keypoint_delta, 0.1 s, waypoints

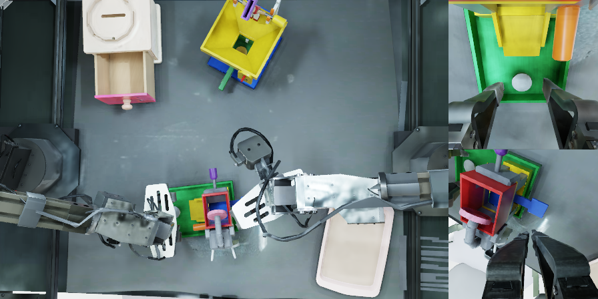R 37 724 -79, -31 94 -15, 84 35 42, 0. L -145 840 -113, 0 100 -1, 12 -1 -99, 50. Camera 876, -3 100 5, 100 3 0

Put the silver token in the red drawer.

R500500500500501500501501500 L500509501501500495499499504
